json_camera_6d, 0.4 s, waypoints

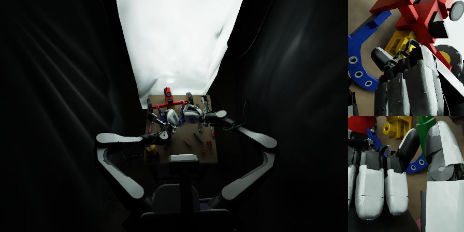R 101 -48 1239, -3 -2 100, 99 -16 3, 11, tips 49 86 58, 51 50 63, 27 74 -2, 39 71 -18, 48 69 -36. L -66 25 1254, -19 22 96, 58 -76 29, 25, tips 33 -104 64, 36 -44 72, 25 -74 9, 40 -72 -4, 57 -69 -15. Camera 1163, 1 -49 -87
{"right": {"position": [0.101, -0.048, 1.239], "rotation": [-0.162, -0.986, -0.028, 0.986, -0.163, 0.026], "gripper": 0.011, "thumb": [0.049, 0.086, 0.058], "index": [0.051, 0.050, 0.063], "middle": [0.027, 0.074, -0.002], "ring": [0.039, 0.071, -0.018], "little": [0.048, 0.069, -0.036]}, "left": {"position": [-0.066, 0.025, 1.254], "rotation": [-0.795, -0.607, -0.018, 0.576, -0.763, 0.295], "gripper": 0.025, "thumb": [0.033, -0.104, 0.064], "index": [0.036, -0.044, 0.072], "middle": [0.025, -0.074, 0.009], "ring": [0.040, -0.072, -0.004], "little": [0.057, -0.069, -0.015]}}

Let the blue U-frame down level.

{"right": {"position": [0.101, -0.047, 1.239], "rotation": [-0.161, -0.987, -0.025, 0.986, -0.162, 0.028], "gripper": 0.000, "thumb": [0.049, 0.086, 0.058], "index": [0.051, 0.050, 0.064], "middle": [0.027, 0.074, -0.002], "ring": [0.039, 0.071, -0.018], "little": [0.048, 0.069, -0.036]}, "left": {"position": [-0.056, 0.031, 1.257], "rotation": [-0.789, -0.614, -0.006, 0.586, -0.756, 0.293], "gripper": 0.031, "thumb": [0.033, -0.104, 0.064], "index": [0.036, -0.044, 0.072], "middle": [0.025, -0.074, 0.009], "ring": [0.040, -0.072, -0.004], "little": [0.057, -0.069, -0.015]}}
